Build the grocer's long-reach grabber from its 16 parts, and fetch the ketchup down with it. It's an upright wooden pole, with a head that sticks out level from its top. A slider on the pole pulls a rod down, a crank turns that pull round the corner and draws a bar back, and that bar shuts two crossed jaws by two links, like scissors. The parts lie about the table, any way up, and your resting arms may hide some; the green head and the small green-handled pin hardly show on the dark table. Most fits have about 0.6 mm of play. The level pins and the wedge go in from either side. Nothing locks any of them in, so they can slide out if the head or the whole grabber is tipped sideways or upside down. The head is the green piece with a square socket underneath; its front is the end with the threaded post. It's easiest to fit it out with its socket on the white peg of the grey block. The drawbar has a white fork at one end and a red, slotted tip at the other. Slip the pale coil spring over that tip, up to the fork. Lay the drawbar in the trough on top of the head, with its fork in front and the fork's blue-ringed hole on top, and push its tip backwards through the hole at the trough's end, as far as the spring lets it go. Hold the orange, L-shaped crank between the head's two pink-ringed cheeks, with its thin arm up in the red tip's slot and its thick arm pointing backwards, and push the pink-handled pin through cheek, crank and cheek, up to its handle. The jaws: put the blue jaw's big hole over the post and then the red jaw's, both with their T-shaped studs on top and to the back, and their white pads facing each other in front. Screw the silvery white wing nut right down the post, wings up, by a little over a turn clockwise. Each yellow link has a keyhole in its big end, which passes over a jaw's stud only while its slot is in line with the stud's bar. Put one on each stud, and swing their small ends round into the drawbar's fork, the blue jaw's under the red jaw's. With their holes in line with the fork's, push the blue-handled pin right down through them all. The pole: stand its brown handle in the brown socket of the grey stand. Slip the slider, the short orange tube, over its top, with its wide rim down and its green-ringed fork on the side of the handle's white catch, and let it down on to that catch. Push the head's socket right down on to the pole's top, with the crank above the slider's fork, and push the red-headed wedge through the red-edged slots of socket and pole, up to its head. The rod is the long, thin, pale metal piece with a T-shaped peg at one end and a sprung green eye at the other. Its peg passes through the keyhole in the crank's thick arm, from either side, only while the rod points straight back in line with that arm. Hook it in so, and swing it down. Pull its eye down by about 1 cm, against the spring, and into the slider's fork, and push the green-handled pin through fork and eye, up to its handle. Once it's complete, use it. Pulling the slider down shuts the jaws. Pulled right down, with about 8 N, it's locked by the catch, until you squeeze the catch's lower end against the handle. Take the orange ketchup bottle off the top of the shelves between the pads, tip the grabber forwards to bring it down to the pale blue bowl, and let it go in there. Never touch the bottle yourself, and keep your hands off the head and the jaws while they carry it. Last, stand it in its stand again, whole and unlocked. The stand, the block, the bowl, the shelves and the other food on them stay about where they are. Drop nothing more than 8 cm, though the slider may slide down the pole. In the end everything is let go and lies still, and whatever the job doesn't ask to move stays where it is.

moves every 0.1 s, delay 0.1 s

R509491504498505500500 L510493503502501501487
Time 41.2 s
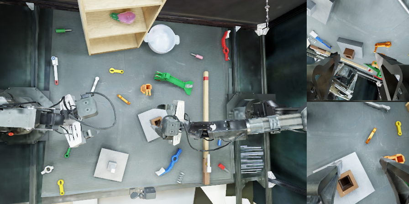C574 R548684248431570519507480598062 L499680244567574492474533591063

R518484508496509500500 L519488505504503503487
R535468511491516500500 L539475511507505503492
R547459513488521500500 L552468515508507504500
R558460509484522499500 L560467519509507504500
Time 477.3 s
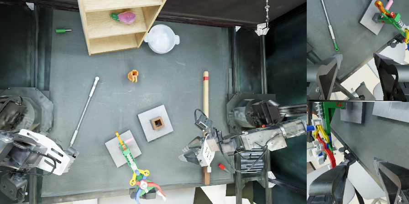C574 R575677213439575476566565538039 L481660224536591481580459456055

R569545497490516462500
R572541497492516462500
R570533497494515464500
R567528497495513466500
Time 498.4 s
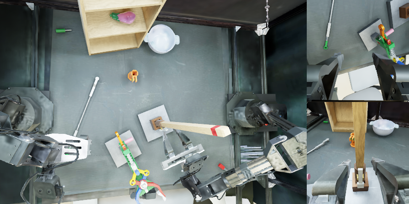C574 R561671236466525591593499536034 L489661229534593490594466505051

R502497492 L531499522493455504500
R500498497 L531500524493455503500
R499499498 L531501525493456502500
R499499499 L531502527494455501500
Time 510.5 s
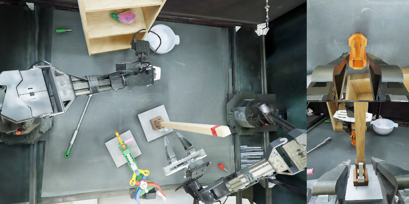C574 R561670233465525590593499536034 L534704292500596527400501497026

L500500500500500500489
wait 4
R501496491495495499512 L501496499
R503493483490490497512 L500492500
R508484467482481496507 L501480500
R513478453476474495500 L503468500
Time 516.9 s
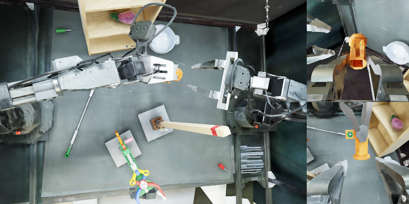C574 R563634277421558521515484598046 L552639282578559523437576518026

R493509502 L501496499
R494508503 L501496499
R496502501498501501500 L502495499
R497496501499501502500 L502495499
R497497501 L502496499
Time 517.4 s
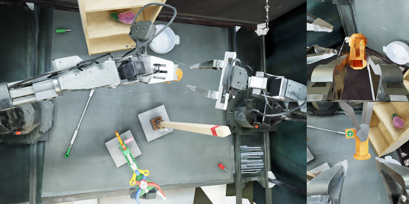C574 R563634277421558521515484598046 L552639282578559523437576518026

R496500502 L502495499
R495504501 L502496499
R494504501 L501496499
R494504501 L501496499
R494504501 L501497499
R494504501 L501496499
R494504501 L501496499
R494504501 L501497500
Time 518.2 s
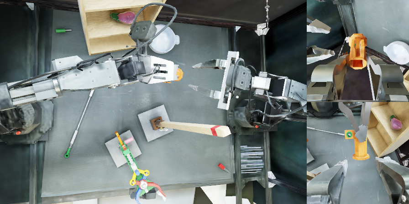C574 R564633277421557522515484597046 L552639282578558523438576518026

R494504501 L500498499
R494504501
R494504501
R494504501
R494504501
R494504501
R495504501
R496503501
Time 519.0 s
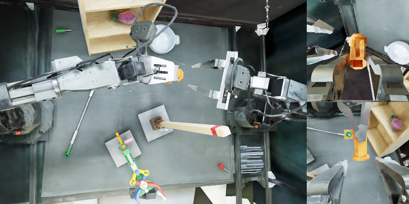C574 R563634277421557522515484598046 L552638281578558522438576519026

R497502500
R497502501
R497502501
R497502501
R497502500
R497502501
R498501500
R498501500
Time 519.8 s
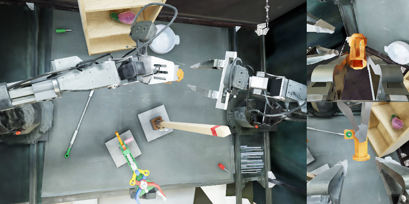C574 R563634277421557522516485598046 L552638281578558522438576519026

hold
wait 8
R497500502
R495503503
R491506504500500501500
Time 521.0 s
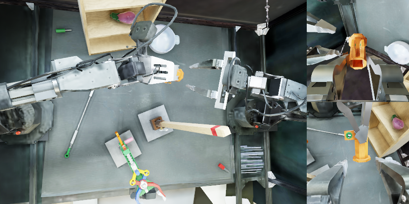C574 R562634277421557521516485598046 L552638281578558522438576519026

R489508505
R488509507
R488510507500499501500
R490507506
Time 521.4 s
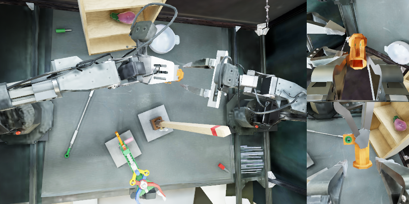C574 R558637278420557521516486598046 L552638281578558522438576519026

R492505506
R495503504
R498501502
R500499502
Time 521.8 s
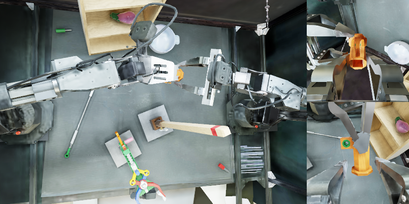C574 R555639279420556520515487598046 L552638281578558522438576519026

hold
R501499502
hold
hold
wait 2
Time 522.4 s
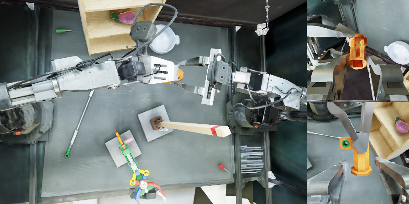C574 R555639280420556520515487598046 L552638281578558522438576519026

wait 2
R499500500
R497502501
R495503501
R493505502
R494504501
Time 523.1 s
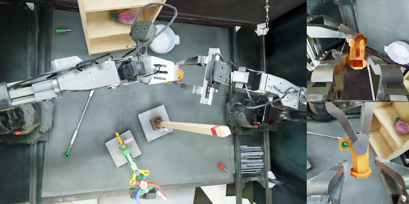C574 R554640280420556520515486598046 L552638281578558522438576519026

R495504501
R497502500
hold
hold
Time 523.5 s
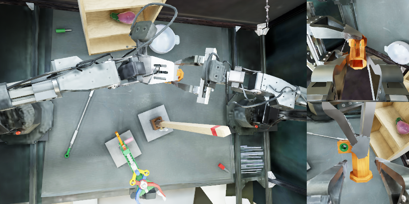C574 R553641281420556520515486598046 L552638281578558522438576519026

hold
hold
R500499499500500500468
R500499499500500500468
R500499499500500500481
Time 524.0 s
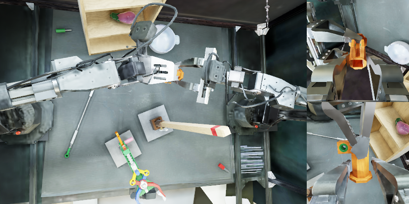C574 R552641281420556521515486598033 L552638281578558522438577519026

R500500500500500500489
R500500500500500500489
R500500500500500500489
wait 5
L500501500500500500514
L501500500500500500512
